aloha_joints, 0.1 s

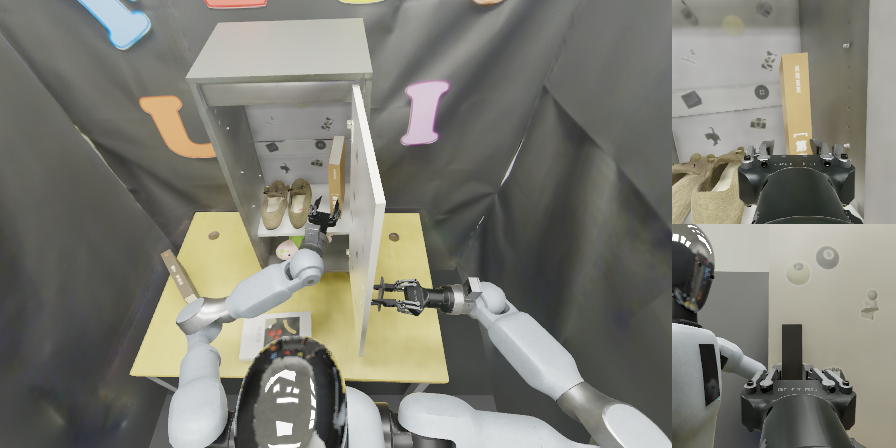R joints -32 -6 -15 118 98 16 -70, 290 -144 525, 0 99 17, 100 0 0, 30. L joints 8 -64 29 -106 -70 28 -60, 680 -17 461, 98 -20 -9, -20 -98 -6, 56. Camera -71 -62 1250, 63 2 -78, 0 -100 -2
[0.148, -1.112, 0.508, -1.845, -1.227, 0.482, -1.047, 0.55, -0.559, -0.109, -0.262, 2.059, 1.710, 0.271, -1.216, 0.29]

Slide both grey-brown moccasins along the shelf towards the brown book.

[0.069, -0.983, 0.479, -1.861, -1.424, 0.597, -0.940, 0.57, -0.559, -0.109, -0.262, 2.059, 1.710, 0.271, -1.216, 0.00]
